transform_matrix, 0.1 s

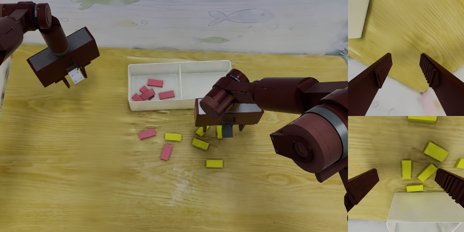R 446 -134 54, 0 0 -100, -8 100 0, 92. L 552 272 112, 0 1 -100, -59 80 0, 45. Camera 67 -14 1143, 35 1 -94, 3 -100 0
right matrix: -0.997 -0.080 -0.001 0.446 -0.080 0.997 0.000 -0.134 0.001 0.000 -1.000 0.054; gripper: 0.092
left matrix: -0.804 -0.594 0.002 0.552 -0.594 0.804 0.007 0.272 -0.006 0.004 -1.000 0.112; gripper: 0.045

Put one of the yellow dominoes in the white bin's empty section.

right matrix: -0.996 -0.086 -0.005 0.446 -0.086 0.996 0.000 -0.133 0.005 0.001 -1.000 0.053
